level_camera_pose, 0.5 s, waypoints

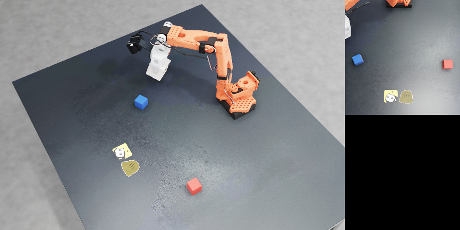R -48 959 880, -17 98 5, -34 -1 -94, 53. Camera 1049, 0 81 59, 100 0 0
R488740470483598505466499406053

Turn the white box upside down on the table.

R482736447440580497502498400013
